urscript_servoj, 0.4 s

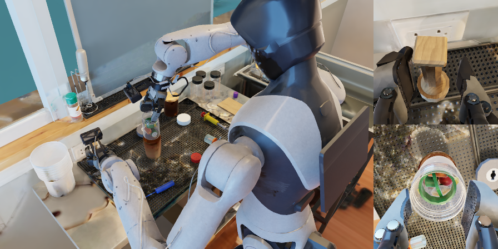R joints 45 -96 -28 -68 43 -14 59, 426 147 209, 10 36 -93, 97 -26 0, 55. L joints 84 -40 -83 -110 40 9 -22, 535 328 84, 93 -17 -31, -18 -98 2, 43. Camera -282 681 903, 54 -55 -64, -71 -70 0
servoj([0.7869, -1.6714, -0.4956, -1.1907, 0.7486, -0.2406, 1.0263]) # right
rq_move(140) # right
servoj([1.4661, -0.7064, -1.4494, -1.9220, 0.6943, 0.1604, -0.3915]) # left
rq_move(164) # left

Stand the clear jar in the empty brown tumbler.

servoj([0.7391, -1.6625, -0.5379, -1.2594, 0.6999, -0.2117, 0.9181]) # right
rq_move(226) # right
rq_move(163) # left
